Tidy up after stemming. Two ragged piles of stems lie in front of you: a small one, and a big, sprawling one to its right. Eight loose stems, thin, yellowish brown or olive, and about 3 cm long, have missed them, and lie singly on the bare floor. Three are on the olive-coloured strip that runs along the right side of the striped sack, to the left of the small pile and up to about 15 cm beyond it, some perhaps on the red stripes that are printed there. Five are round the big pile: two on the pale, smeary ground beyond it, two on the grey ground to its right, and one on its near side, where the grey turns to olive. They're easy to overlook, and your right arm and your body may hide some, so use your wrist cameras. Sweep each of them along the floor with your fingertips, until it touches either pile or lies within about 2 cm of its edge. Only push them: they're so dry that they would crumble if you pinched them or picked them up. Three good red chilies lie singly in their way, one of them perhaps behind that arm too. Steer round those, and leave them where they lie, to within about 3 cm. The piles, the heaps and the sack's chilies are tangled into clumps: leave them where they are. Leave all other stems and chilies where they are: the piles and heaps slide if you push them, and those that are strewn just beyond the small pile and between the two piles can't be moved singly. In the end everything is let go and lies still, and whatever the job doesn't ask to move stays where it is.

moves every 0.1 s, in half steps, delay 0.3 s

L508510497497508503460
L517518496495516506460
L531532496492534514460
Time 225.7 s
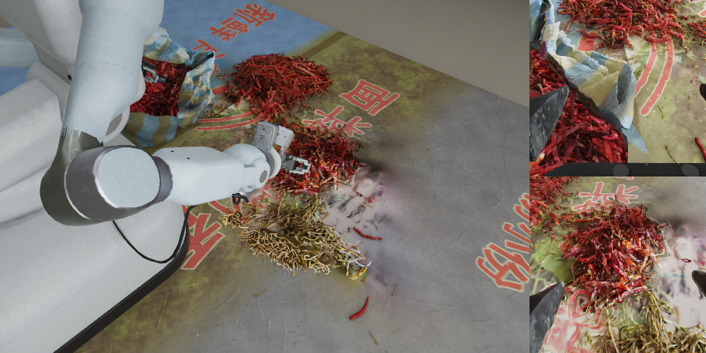C546 R517694455539558572588499453102e443600340 L419692549563559550563499422102e300617466

L541542494490548520460
L548542498491556524460
L549546496494560527466
L550544499498562528481e541518704
L548548498498562531492e565508701
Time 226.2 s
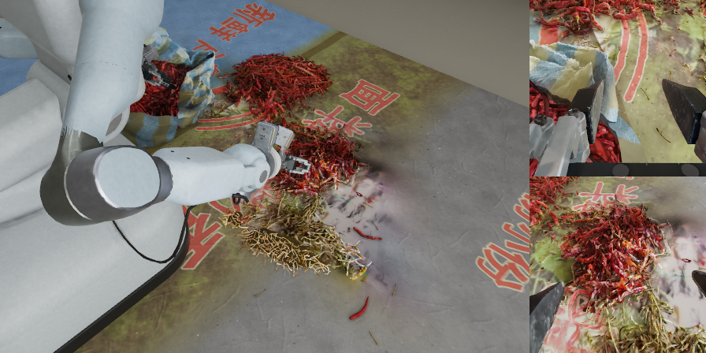C546 R517694455539558572588499453102e443600340 L426702545566572521533498406034e301622489

L547546499503564532500
L547546499507566531500
L547546499511564529500
L544546500514564529500
L548546495517564529500
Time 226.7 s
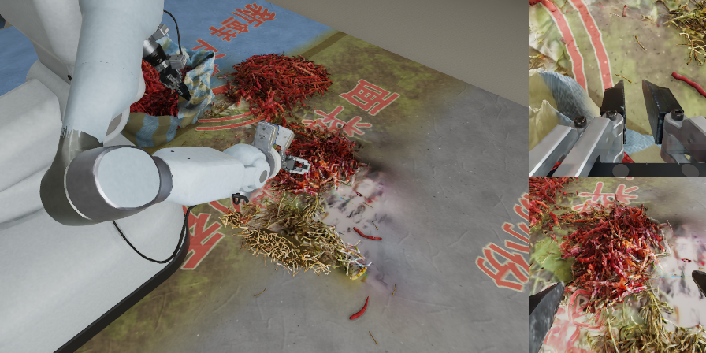C546 R517694455539558572588499453102e443600340 L438714542545589487475499403016e318626533

L549548496520564526500
L546552494522562523500
L540556498526560522500
L531562496525556517500
L524564498522552515500e588516484
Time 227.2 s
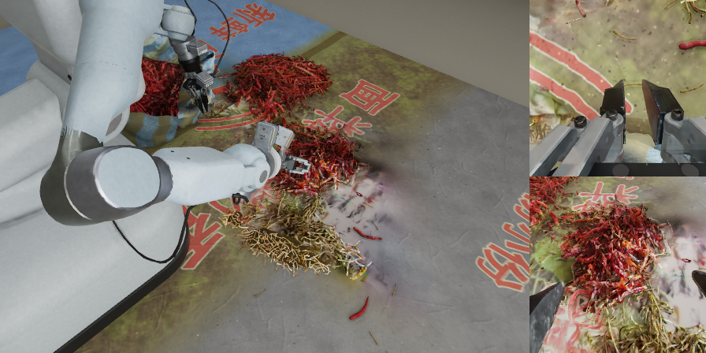C546 R517694455539558572588499453102e443600340 L450726540513598486425501434016e351628553

L507558501515530511500e550520478
L500548497504510504500
L493528505
L494510500
hold
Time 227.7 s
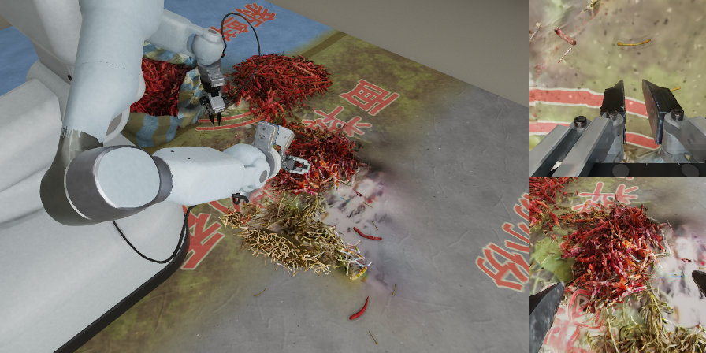C546 R517694455539558572588499453102e443600340 L455741539501600500406501465016e372631552

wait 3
L501506496506502503500
L501510493512502505500
L501506490507500504500
L500506494507500504500
L500508497512500505500
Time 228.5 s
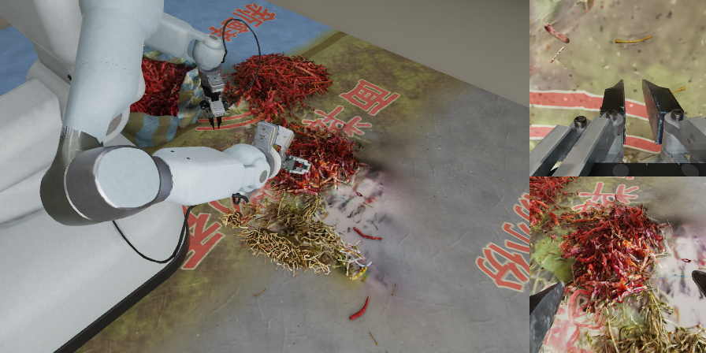C546 R517694455539558572588499453102e443600340 L455742539499600504406500465016e374632551

L501506490509500502500e508514483
L498504496e497514486
L496506496
L499506499
L500506500
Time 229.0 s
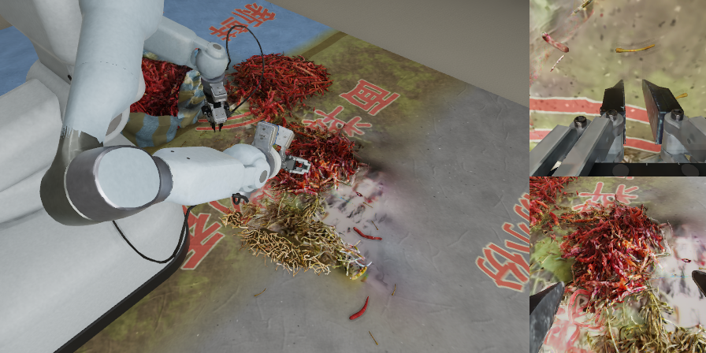C546 R517694455539558572588499453102e443600340 L456744538497599511406501466016e377634548

L500506500
L501504499
L499506499e495510487
L499506499e494512486
L496506496
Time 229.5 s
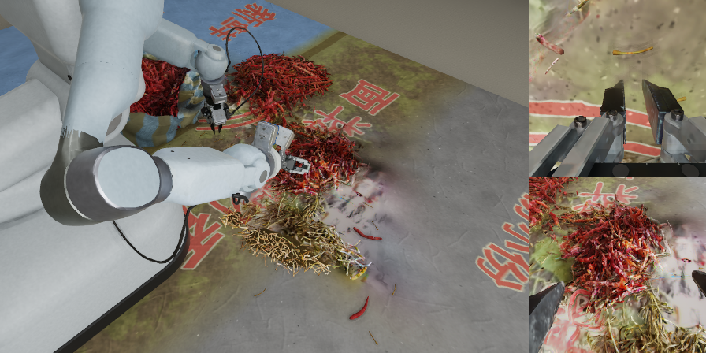C546 R517694455539558572588499453102e443600340 L456745538496599511406500465016e377635547

L499506499
L500506500
L500506500
L500506500
L500506497
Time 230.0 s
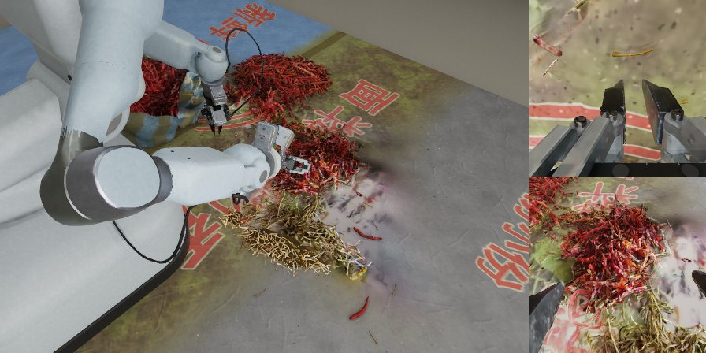C546 R517694455539558572588499453102e443600340 L455747538496599511406500465016e377636545

L500506497e495510487
L500506500e495512485
L497506497
L497506497
L499506499
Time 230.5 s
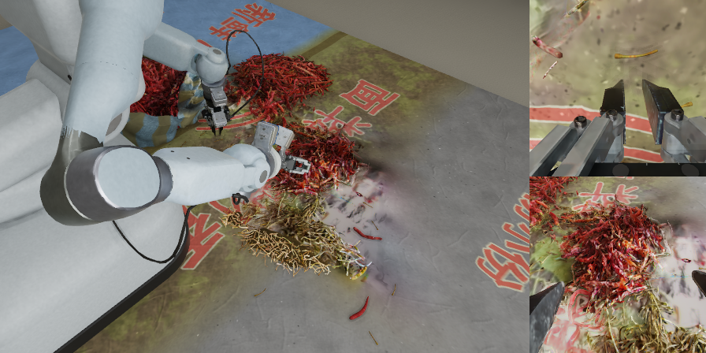C546 R517694455539558572588499453102e443600340 L456748538497599511406501466016e377637544

L499506499
L500506500
L500506500
L500506500
L500500500
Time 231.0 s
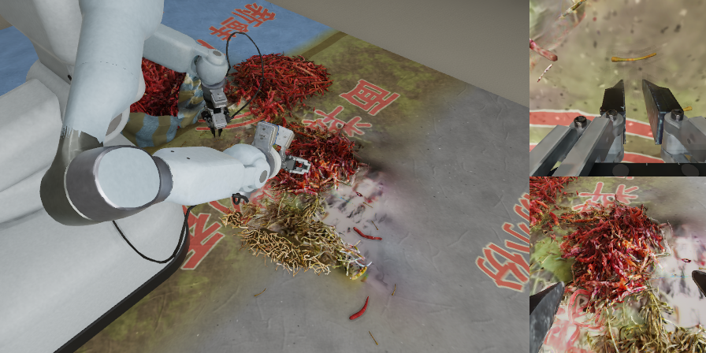C546 R517694455539558572588499453102e443600340 L455749538496599511406500465016e377638542

hold
L500498500
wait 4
L497500497510500504500
L495500493517500508500
L502502477509502505500
L505504483
L505502488
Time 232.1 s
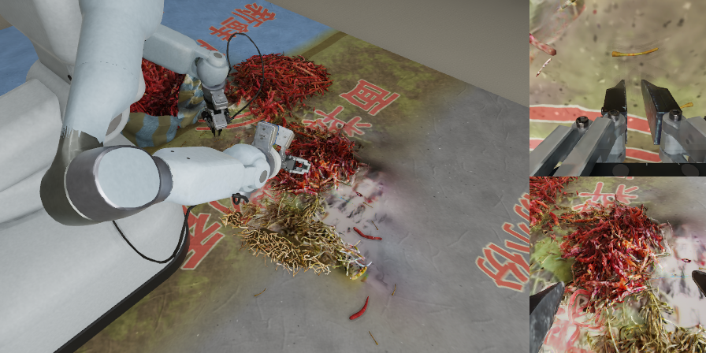C546 R517694455539558572588499453102e443600340 L455749537494598517406500465014e378638541

L506502484e499512480
L506502479e499514477
L504504472497502500500
L505502474499516499500
L506502473500528500500
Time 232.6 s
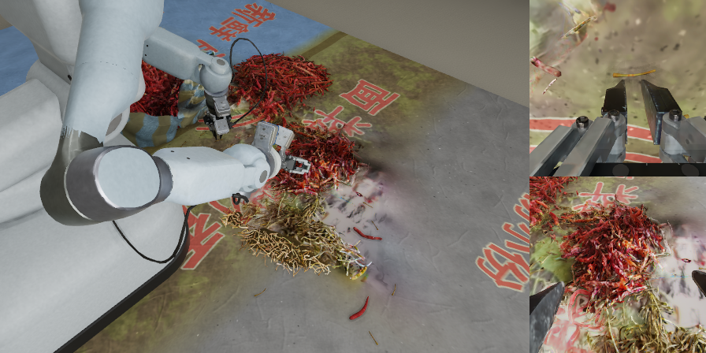C546 R517694455539558572588499453102e443600340 L457749533493598519406500466014e381640539

L504502469499532501500
L505502462497532500500
L503504462497530500500
L501504466497530500500
L499500477497518500500
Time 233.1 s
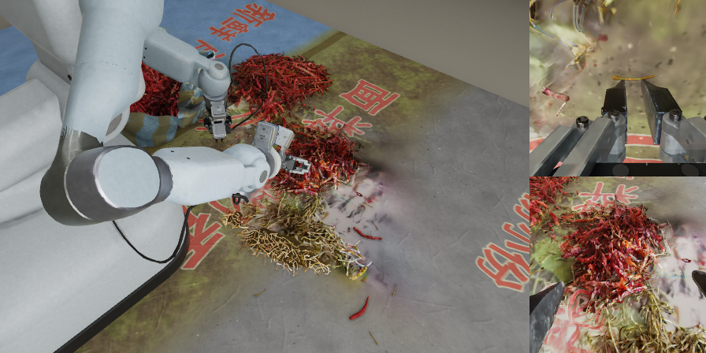C546 R517694455539558572588499453102e443600340 L458749529498598521401500489014e381640539

L498498490497506500500
L497500506
L498502520
L502502513
L503504503
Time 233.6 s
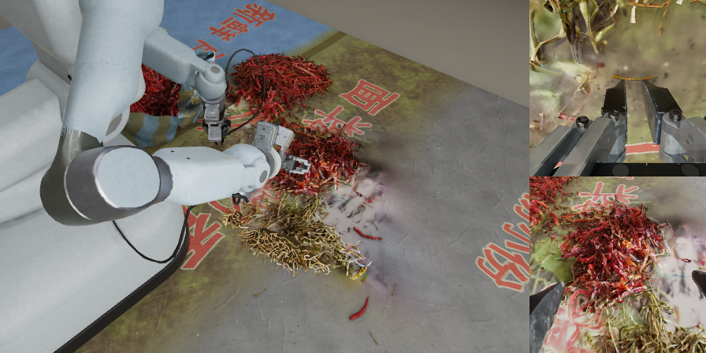C546 R517694455539558572588499453102e443600340 L458749527499598519400500499014e381639540

L504504490
L502502483
L499502475499506499500
L497504470499512499500
L497504470500512500500e507496504
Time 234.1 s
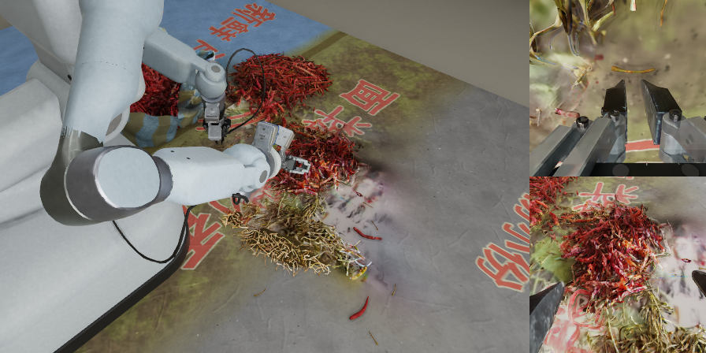C546 R517694455539558572588499453102e443600340 L459749527500598520400500499014e381639540

L496502469499508501500e509496502
L496502463497506500500
L495504461
L496504463
L494504459
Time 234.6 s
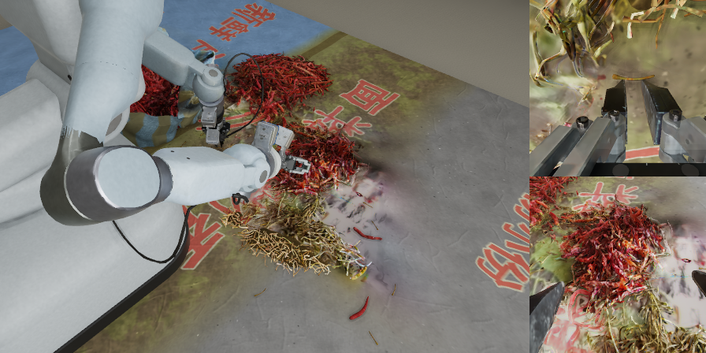C546 R517694455539558572588499453102e443600340 L459749522502598520400501506014e382639540

L494504456
L493504461
L493504464
L492504468
L494502480
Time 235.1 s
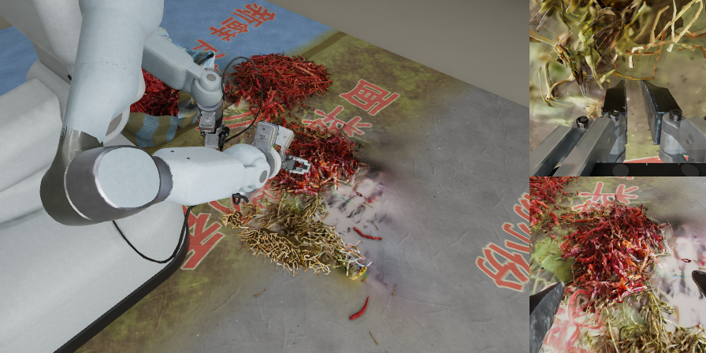C546 R517694455539558572588499453102e443600340 L459749517502598521400501506014e382639538

L494498492
L495488509
L498478526
L504484522
L506492508
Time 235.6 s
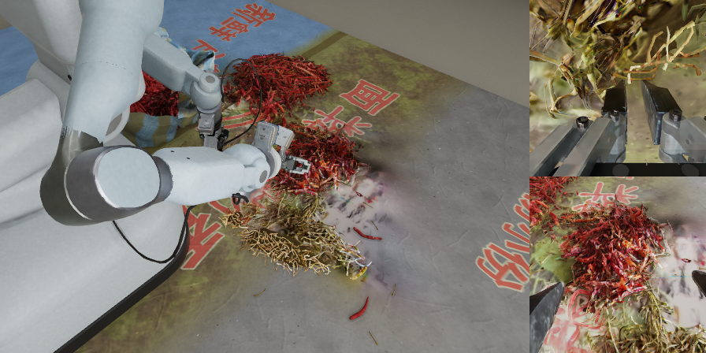C546 R517694455539558572588499453102e443600340 L457748515502598519400500507014e382640538

hold
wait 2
L501480501
L502462504
L508430512
L508410518
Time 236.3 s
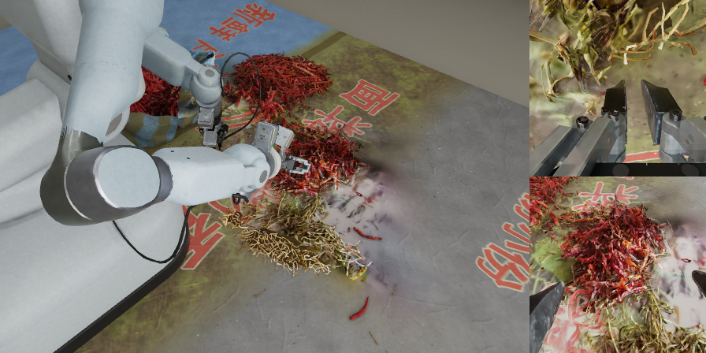C546 R517694455539558572588499453102e443600340 L457745517501598519400500507014e381638542

L514430526
L511462529
L501486520e506482520
L502496507e510488512
L504500501
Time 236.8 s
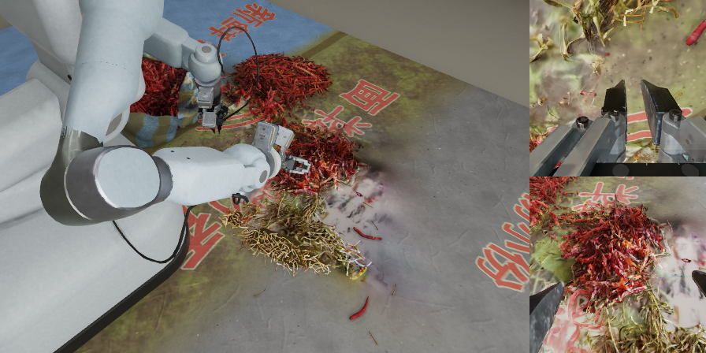C546 R517694455539558572588499453102e443600340 L458730523502598519400500507014e380633548

hold
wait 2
L503500497e504500498
L502502491497500500500e504498501
L503504481493500499500e504496504
L503504476491500498500e503494506
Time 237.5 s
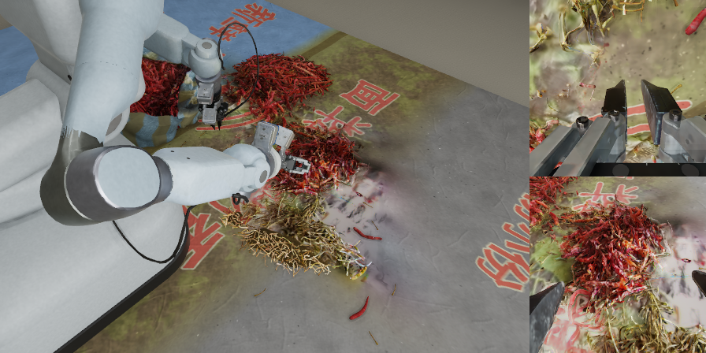C546 R517694455539558572588499453102e443600340 L458729523502598519400501507014e381631550

L503504467489500498500e503492508
L504506460486500498500e503490511
L504506457484500496500e505488513
L501506452483500495500e502484515
L499504448480498495500e504482517
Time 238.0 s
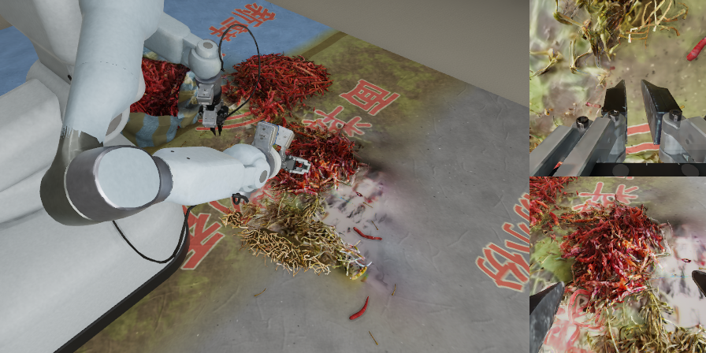C546 R517694455539558572588499453102e443600340 L460731514504600507400504506014e382629552

L498502443480496495500e504482517
L498498446480492495500e504480517
L493498445479490497500e505480518
L494496451477488498500e505478518
L492494455477486498500e506476520
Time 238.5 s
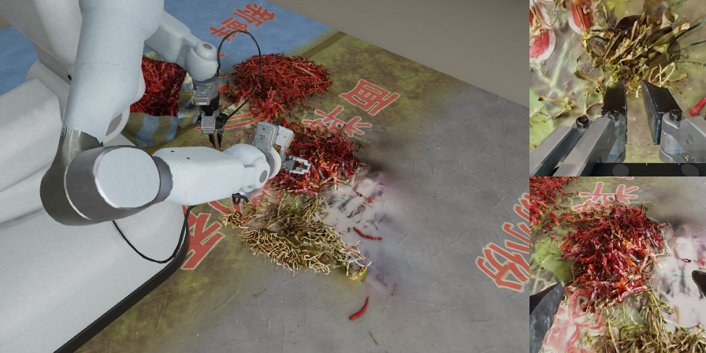C546 R517694455539558572588499453102e443600340 L460731498509599487400509499014e383625556

L493494461480484498500e506474520
L490496466483482501500e508476518
L489496474485478502500e508474518
L489496485486474503500e505472518
L487500496487472505500e504472520
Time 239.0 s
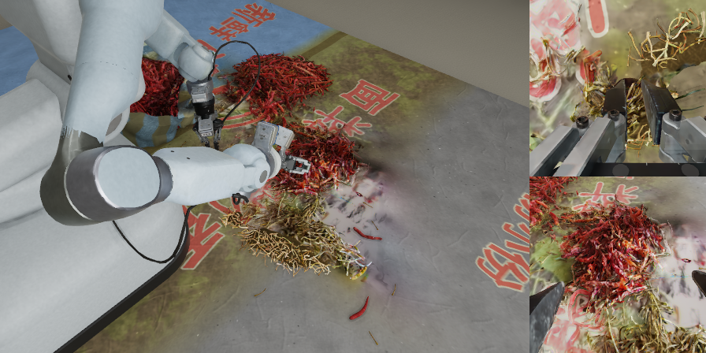C546 R517694455539558572588499453102e443600340 L459729486513595470402508483014e385619560

L486504506492472506500e505472518
L482506516496470507500e505472518
L481508523498468509500e504472517
L476512535500468511500e504472517
L472516545503468511500e502472515
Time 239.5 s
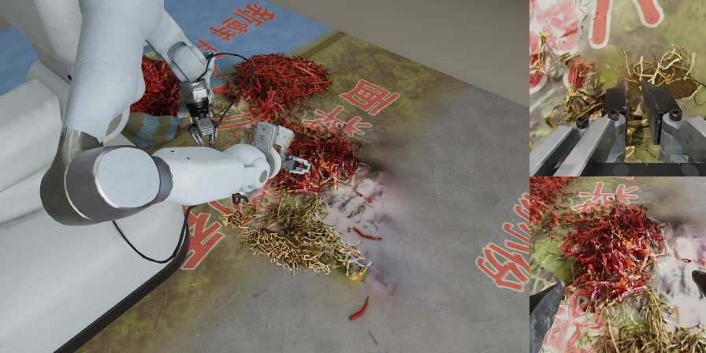C546 R517694455539558572588499453102e443600340 L457729485518592464410501456014e386613565

L467518551505468513500e502472515
L460520555508468515500e502472515
L459520563511468515500e502472513
L455518564513470515500e502474513
L448518566513472515500e499474513
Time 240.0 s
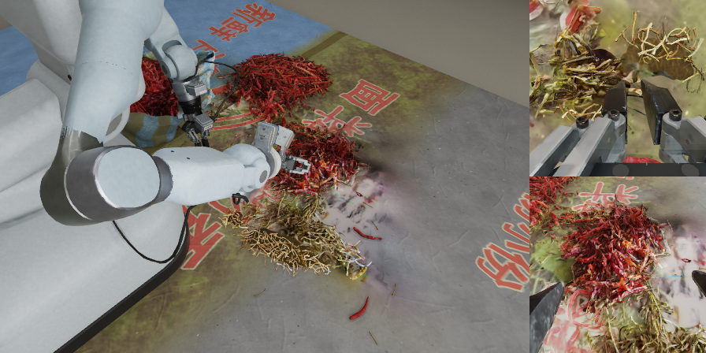C546 R517694455539558572588499453102e443600340 L450733496518594472429493430014e387605568

L445514563513474515500e498476511
L443512565513476515500e499478510
L446510559513480515500e500478508
L446508556513480515500e499482507
L448504550512482514500e499484507
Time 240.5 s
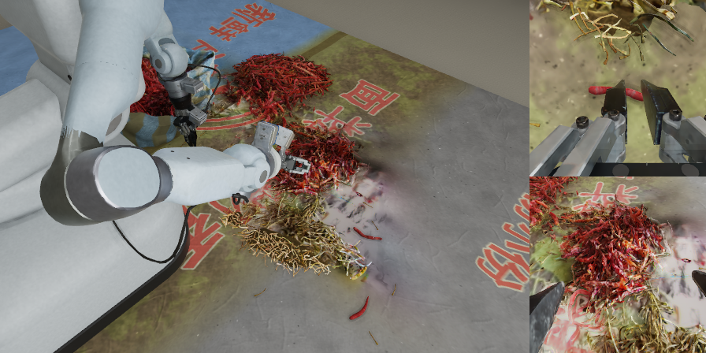C546 R517694455539558572588499453102e443600340 L435738514508599489454494412014e387599571

L452502543510486512500e499484507
L459500536510490509500e499488504
L466500528509492508500e499490504
L474500520505494507500e500492503
L486500512e499496501
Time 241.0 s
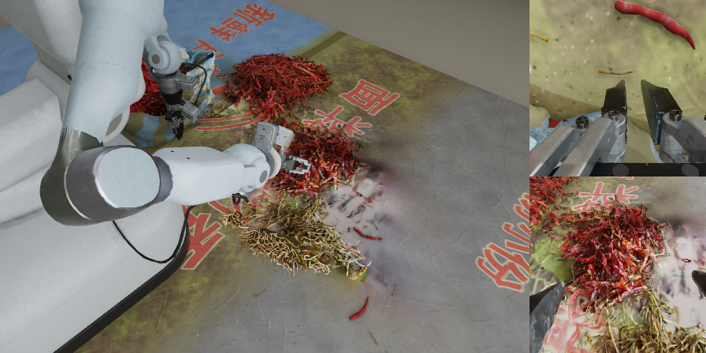C546 R517694455539558572588499453102e443600340 L424739525499600499466499406014e387595573

L495500506e499498501
hold
hold
hold
hold
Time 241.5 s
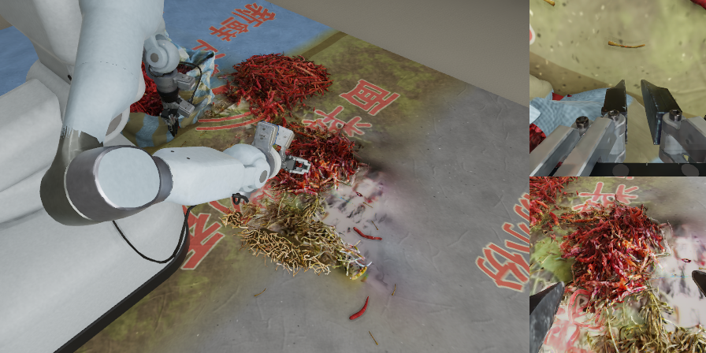C546 R517694455539558572588499453102e443600340 L421739528496600501469500405014e388594573

L500502500501500501500
L501504501500502503500
L503518500500504503500e550492487
L501530501503506503500e566496479
L502530507504508504500
L500528506502504504500
L500524500500504503500e543502480
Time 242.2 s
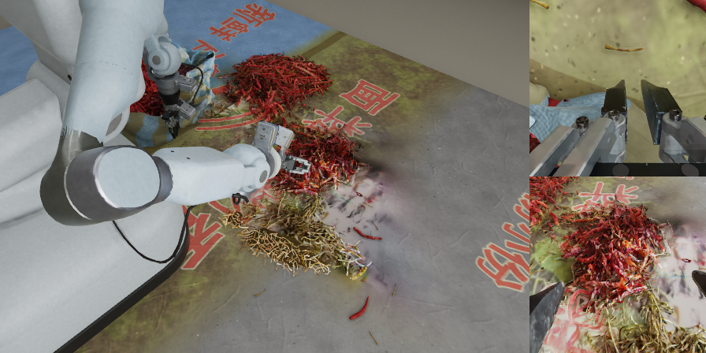C546 R517694455539558572588499453102e443600340 L422742527495600502466500406014e394594571

L500520500502504504500e550498478
L504514504503506503500
L506512505503506503500
L504510498502506504500
L504508496
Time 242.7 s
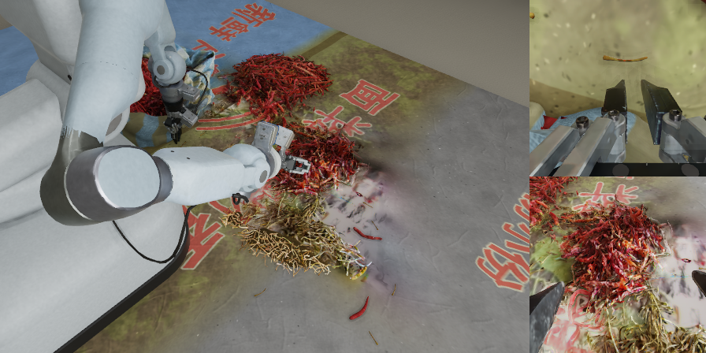C546 R517694455539558572588499453102e443600340 L423747528492600503463500407014e404595567

L503506497e523498486
L501506496e522498488
L510502498
L513502498
L517502494500492500500
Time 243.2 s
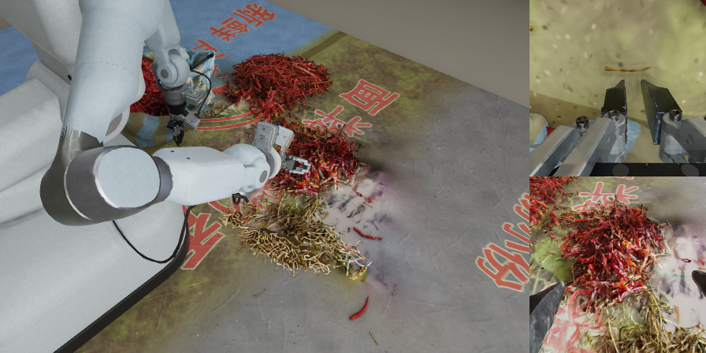C546 R517694455539558572588499453102e443600340 L424749527491599504460500408014e408595564

L521502492500484497500
L518502492500474497500
L511502494500468500500
L514502494499468499500
L517502494500468497500
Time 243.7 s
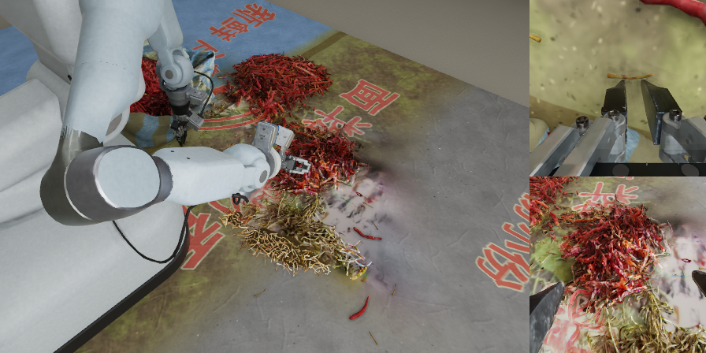C546 R517694455539558572588499453102e443600340 L426749527490599503471500404014e408596564

L514502497501466499500
L517502496499466499500
L517502496499468499500e489506503
L514502499500468497500e490508502
L513502501501468499500
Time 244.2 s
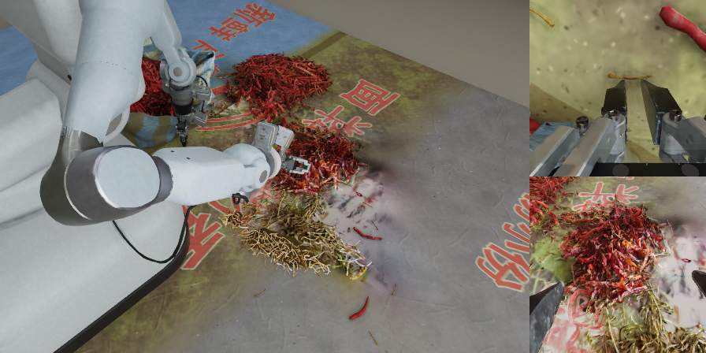C546 R517694455539558572588499453102e443600340 L429749526490599500501500400014e403599565

L511502502501468499500
L503498500501484499500
L490494496
L481496491
L480500492
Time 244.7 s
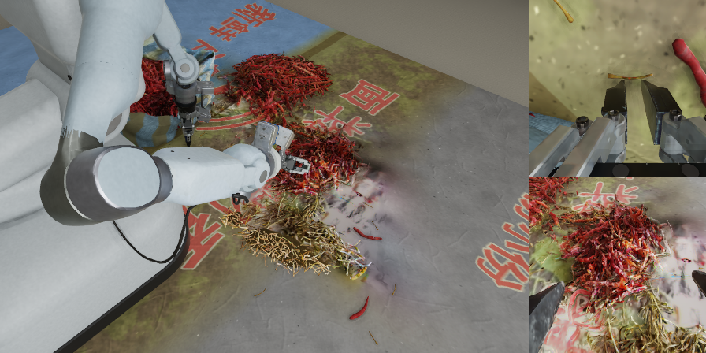C546 R517694455539558572588499453102e443600340 L431749527491600498526501403014e399601566

L489504498
L497506497
L506504500
L511502500
L516502501
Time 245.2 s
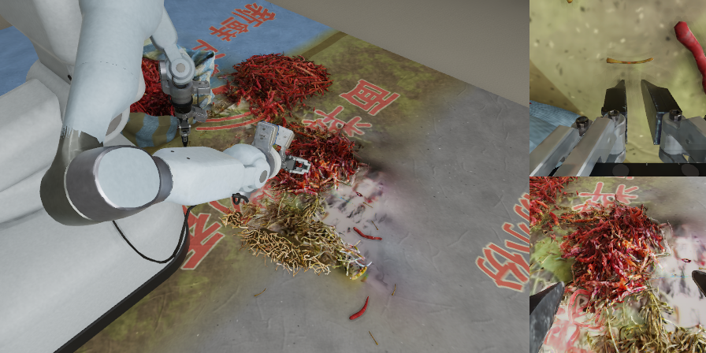C546 R517694455539558572588499453102e443600340 L429749526491600499526501403014e398601567

L521502501499498499500
L526502505500496497500
L524502506500494497500
L523502505
L523502505
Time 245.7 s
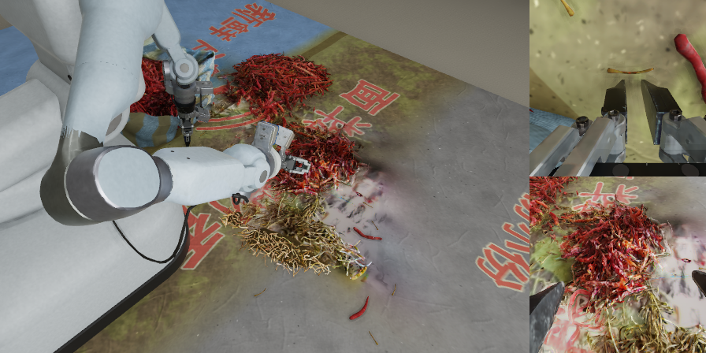C546 R517694455539558572588499453102e443600340 L432749527491600498527500404014e399601566

L526502505
L527502506501500496500
L526502507501508496500
L524502506501518496500
L523502508501526499500
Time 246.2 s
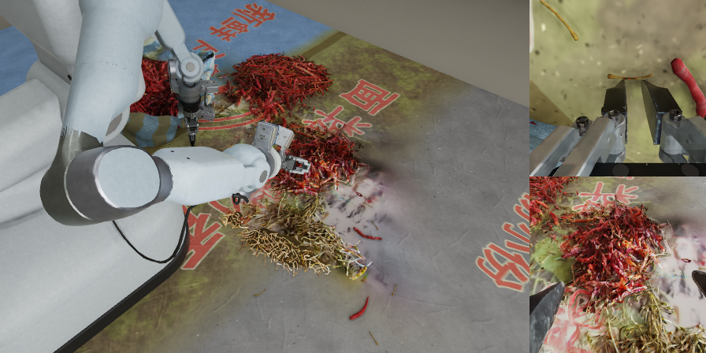C546 R517694455539558572588499453102e443600340 L436749527492600498527500404014e401601565

L500500500500500500500
L500500500500500500500
L493506499
L490504496
L490502496
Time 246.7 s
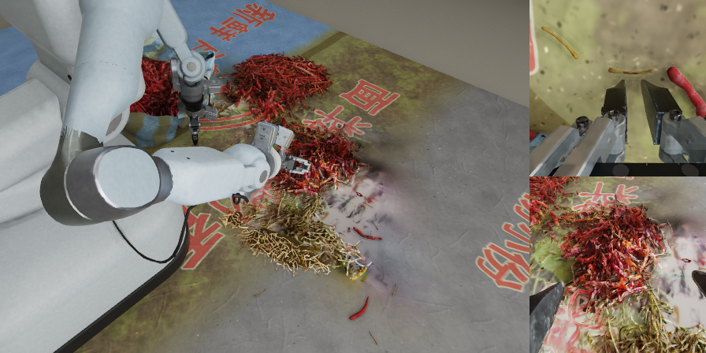C546 R517694455539558572588499453102e443600340 L438749528492600499518500402014e402600565

L497500497
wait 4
L499500501500514503500
L500500506499528507500
L503502506499518504500
L505504510
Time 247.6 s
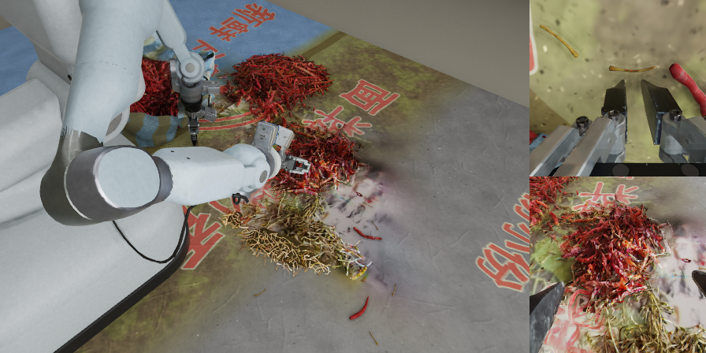C546 R517694455539558572588499453102e443600340 L436749528491600499513500401014e403600565

L507504507
L512504508
L519504509
L524504509e517496491
L530504509503508494500e524494489
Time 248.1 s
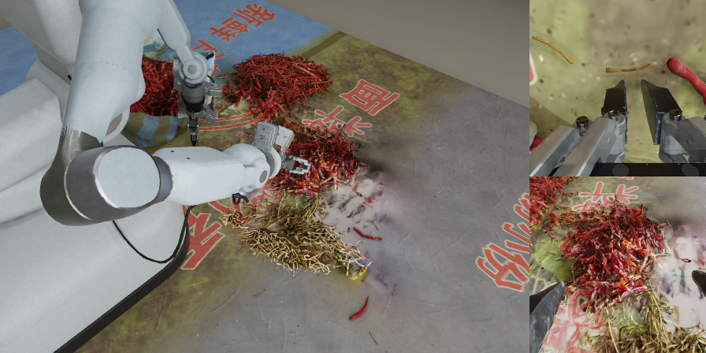C546 R517694455539558572588499453102e443600340 L436749528488599498505499400014e406599563

L500500500500500500500
L500500500500500500500
L506502500
hold
hold
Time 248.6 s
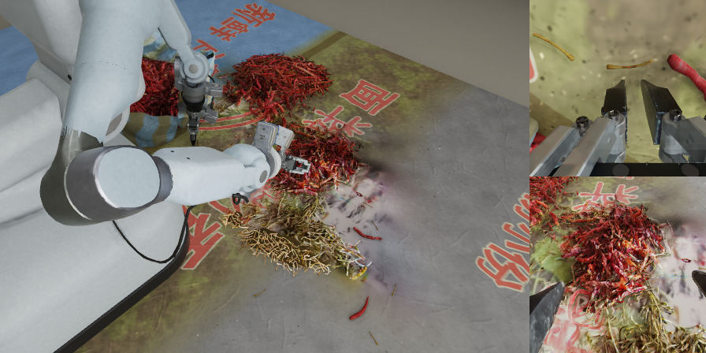C546 R517694455539558572588499453102e443600340 L436749528487599499504499400014e406599563

hold
L503500503500486508500
L502500507501474514500
L513502509502484507500
L512504508
L510502501
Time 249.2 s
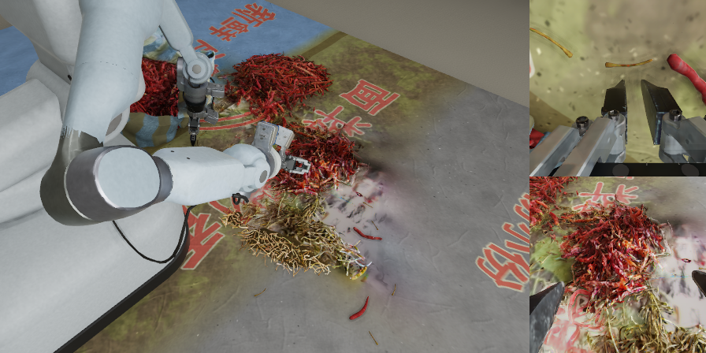C546 R517694455539558572588499453102e443600340 L436749528482598497513499401014e407600562

L514502502e519494491
L520502502501506499500e528490488
L523502505501514496500
L523502505501526496500
L523502505501534496500
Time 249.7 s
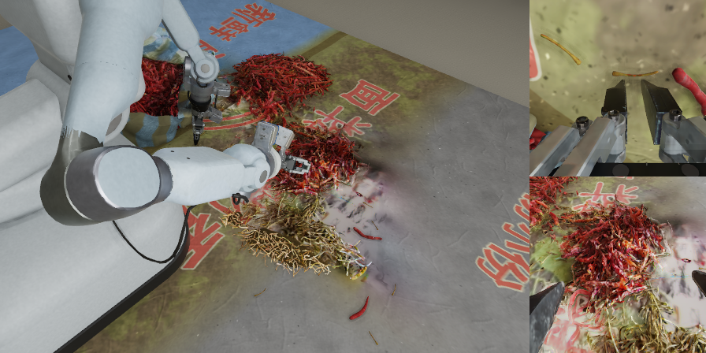C546 R517694455539558572588499453102e443600340 L438749529480598497513500401014e410600560

L524502503501536496500
L500500500500500500500
L500500500500500500500
L507502504501516499500
hold
